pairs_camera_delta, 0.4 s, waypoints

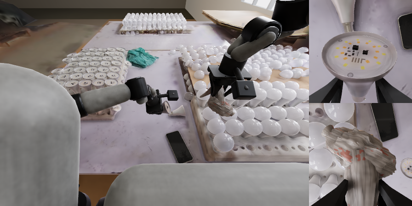R 212 -28 421, 0 71 71, -100 -3 3, 31. L 21 31 611, 32 46 83, 9 85 -51, 41. Base. Camera 584, 0 -70 -71

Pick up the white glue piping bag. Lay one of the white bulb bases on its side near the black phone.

R: position x=+1 y=-1 z=-1 rotation rx=+0.2 ry=+0.0 rz=+0.1 grip=-21 | L: position x=+19 y=+41 z=+35 rotation rx=-2.5 ry=-5.4 rz=+17.1 grip=-23 | base forward=+0 left=+0 turn_left=+0.0
